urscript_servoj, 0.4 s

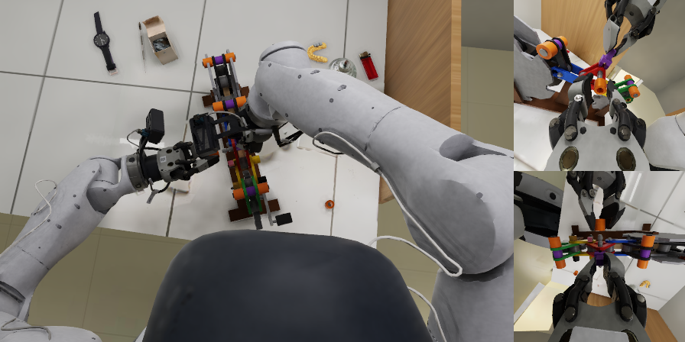R joints 41 -98 -54 -75 12 -48 16, 405 74 249, -14 32 -94, 94 35 -2, 12. L joints 77 -41 -56 -90 24 -51 1, 382 133 203, 36 -93 1, -81 -31 50, 23. Camera 177 14 1030, 21 2 -98, 11 -99 0
servoj([0.7181, -1.7092, -0.9447, -1.3126, 0.2009, -0.8424, 0.2814]) # right
rq_move(230) # right
servoj([1.3407, -0.7214, -0.9773, -1.5674, 0.4157, -0.8895, 0.0142]) # left
rq_move(207) # left

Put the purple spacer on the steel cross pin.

servoj([0.7026, -1.7163, -0.9477, -1.2995, 0.2016, -0.8461, 0.2883]) # right
rq_move(255) # right
rq_move(255) # left
